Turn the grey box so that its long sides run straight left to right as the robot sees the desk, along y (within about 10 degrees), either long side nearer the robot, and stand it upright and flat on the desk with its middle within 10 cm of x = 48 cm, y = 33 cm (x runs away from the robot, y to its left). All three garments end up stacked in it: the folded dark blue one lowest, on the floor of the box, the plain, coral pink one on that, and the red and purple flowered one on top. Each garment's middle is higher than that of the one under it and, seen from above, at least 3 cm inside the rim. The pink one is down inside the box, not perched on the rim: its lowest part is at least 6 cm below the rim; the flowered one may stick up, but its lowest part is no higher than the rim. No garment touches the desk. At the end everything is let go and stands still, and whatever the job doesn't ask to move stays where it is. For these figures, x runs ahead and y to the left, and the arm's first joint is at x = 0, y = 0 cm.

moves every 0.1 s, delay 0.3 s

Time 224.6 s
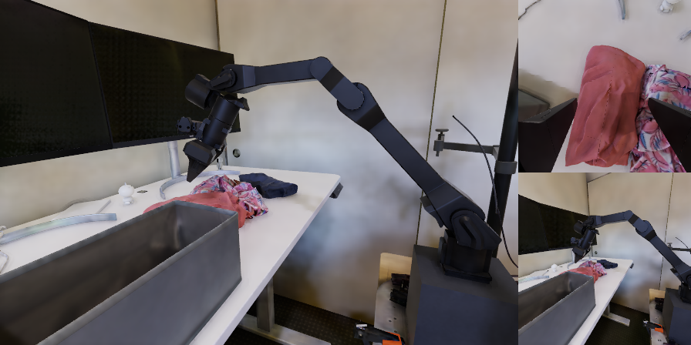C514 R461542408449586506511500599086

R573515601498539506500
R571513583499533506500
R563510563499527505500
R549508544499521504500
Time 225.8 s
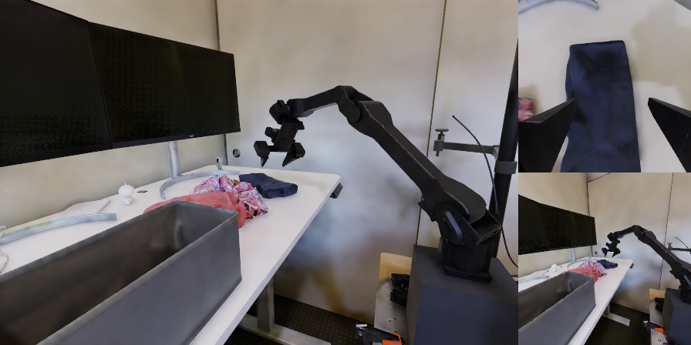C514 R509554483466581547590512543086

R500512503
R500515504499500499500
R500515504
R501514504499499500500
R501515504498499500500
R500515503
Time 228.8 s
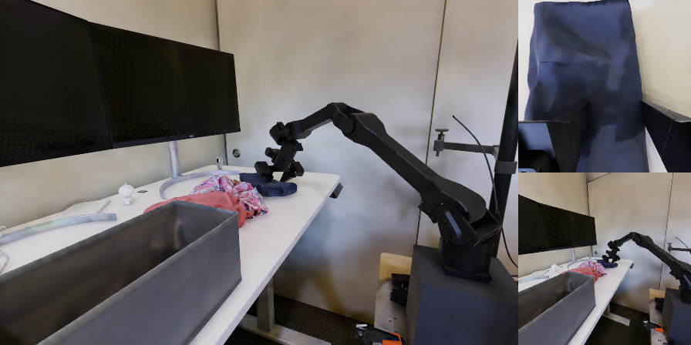C514 R509573486467584543589513544051

R499493502
R500494502
R499495501
R499495501
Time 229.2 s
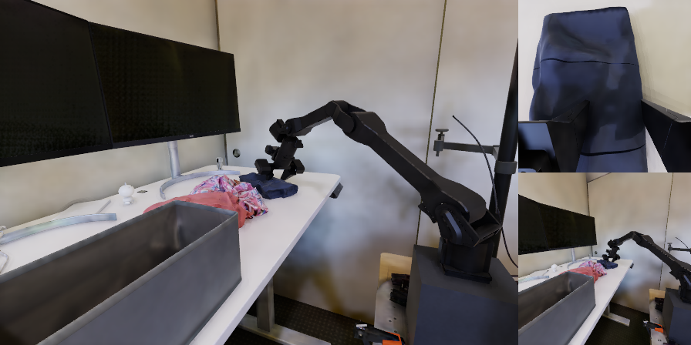C514 R509570485468584543589512544051

R499495502
R499496501
R500497501
hold
hold
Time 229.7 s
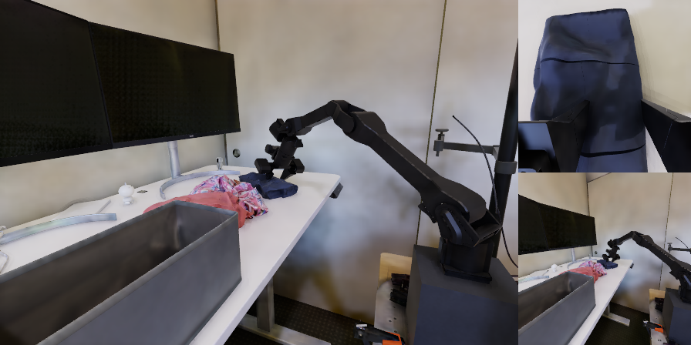C514 R509570485467584543589512544051

hold
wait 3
R497486496502499501490
R491449487505497503490
R487410474509494505490
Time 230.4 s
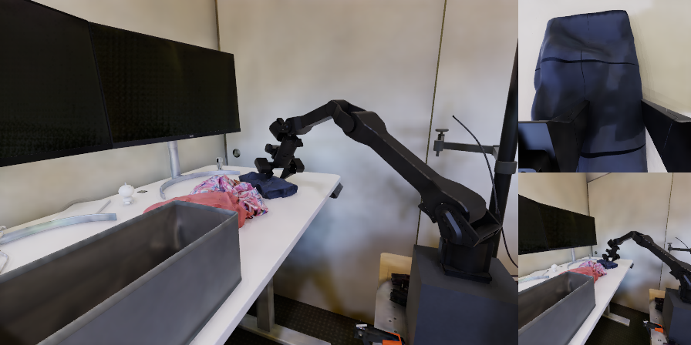C514 R509569486467584544589512544051

R487389462511493506490
R493397458510493506490
R498433468506495504490
R500473486502498501490
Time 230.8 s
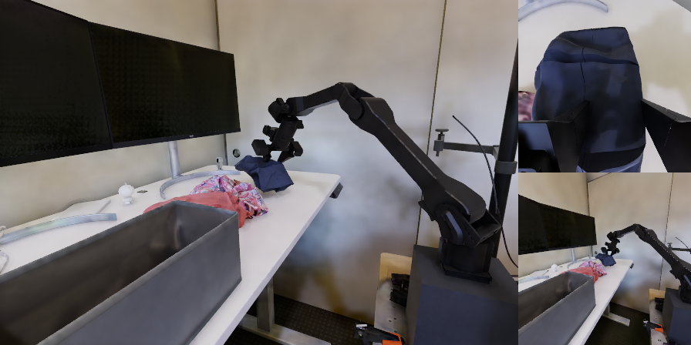C514 R505546479461579548586512549051

R501497497
hold
hold
hold
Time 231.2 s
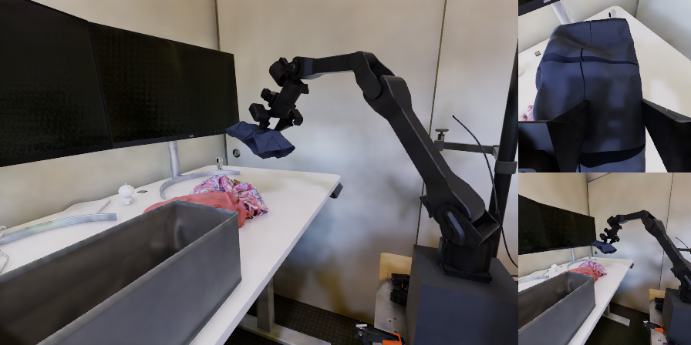C514 R503522470455573552583512555051

hold
hold
R495499497501498500490
R482499486502492498490
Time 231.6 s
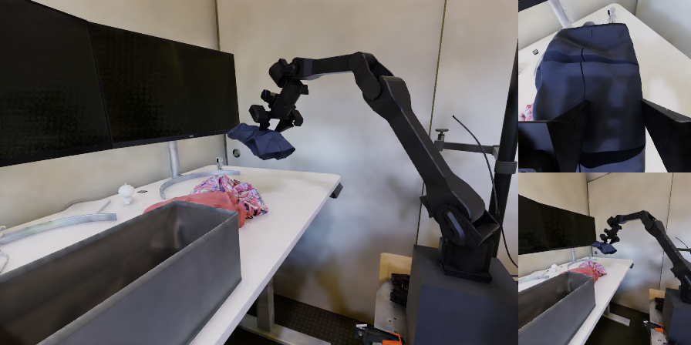C514 R504523470455573551583512555051

R465499470503484496490
R449498452505475494490
R440496435507468493490
R435494420510463493490
R433495405511459493490
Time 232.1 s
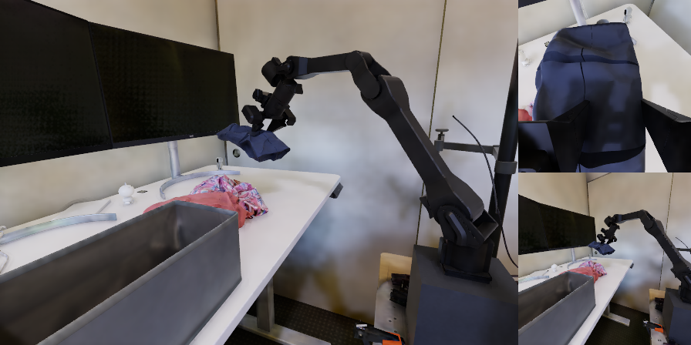C514 R495522462450573547574508567051

R437494393512456493490
R445494383514453494490
R456493377515452496490
R468494374514452498490
